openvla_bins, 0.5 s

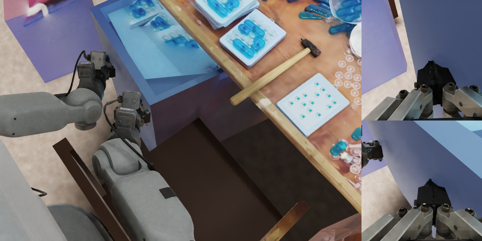R -114 -59 1086, 8 -46 89, 99 10 -4, 0. L -238 -203 1271, 5 -54 84, 100 6 -3, 0. Camera 777, 0 -40 -92

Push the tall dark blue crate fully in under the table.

143 120 129 130 132 129 0 131 127 128 129 128 128 0
